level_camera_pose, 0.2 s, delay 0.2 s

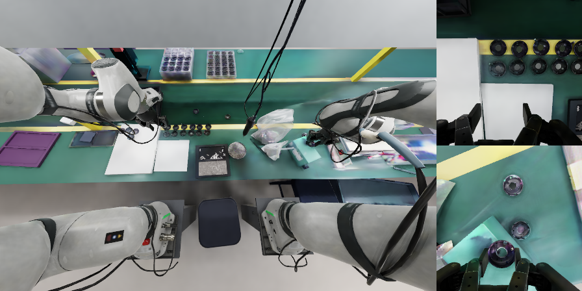R 531 617 289, -1 100 0, 94 0 -33, 42. L -316 572 351, 0 100 0, 100 0 2, 65. Camera 718, 1 91 41, 100 -1 0
R633654322499600500594500467042 L421643338500600500600500502065

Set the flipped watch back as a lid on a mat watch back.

R628642320488599495591509459025 L423642335517599498599483501065
